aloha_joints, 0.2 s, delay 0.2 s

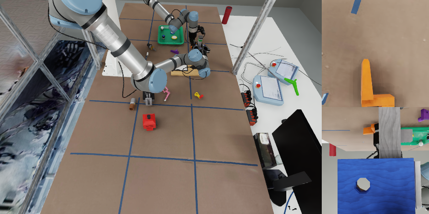R joints 47 -39 60 -145 238 36, 642 19 244, -4 100 0, -100 -4 -2, 30. L joints -47 -127 -68 -113 -113 -73, 639 304 22, 14 4 -99, 28 -96 0, 20. Camera 410 -1103 1005, -3 57 -82, 100 6 1
[-0.817, -2.220, -1.194, -1.975, -1.979, -1.271, 0.22, 0.819, -0.685, 1.046, -2.532, 4.149, 0.626, 0.35]

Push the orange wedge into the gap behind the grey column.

[-0.838, -2.206, -1.277, -1.897, -1.993, -1.253, 0.01, 0.819, -0.685, 1.046, -2.532, 4.149, 0.626, 0.00]
